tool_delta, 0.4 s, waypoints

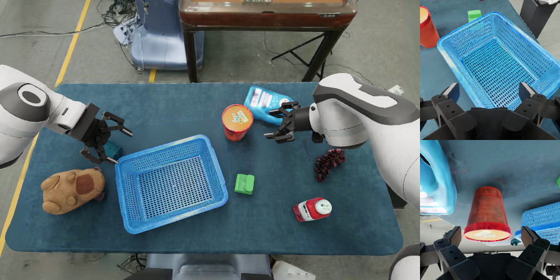R 195 707 354, -70 68 21, -29 -1 -96, 85. L -275 632 240, 60 77 -21, -33 1 -94, 85. Camera 859, -2 92 39, 100 2 0

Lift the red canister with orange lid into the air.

R527501542507502506500 L495498496499501500500
